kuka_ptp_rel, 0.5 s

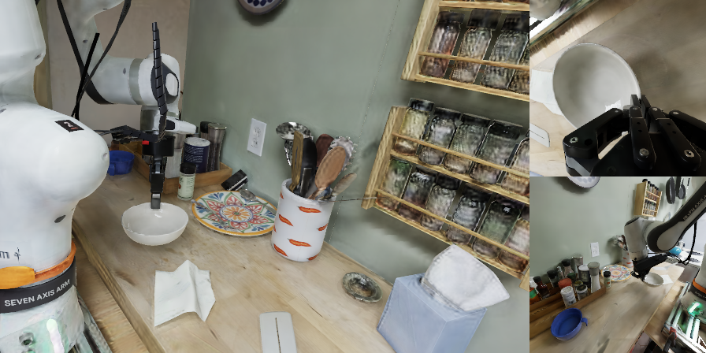R joints 21 -12 13 -156 -9 127 67, 277 144 92, -16 -31 -94, 43 83 -34, 7. Camera -84 -513 495, 69 62 -37, 71 -68 17

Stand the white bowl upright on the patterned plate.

PTP_REL {A1 -0.67, A2 2.77, A3 -0.60, A4 4.27, A5 -1.95, A6 -0.85, A7 -2.66}
GRIP(0.0)
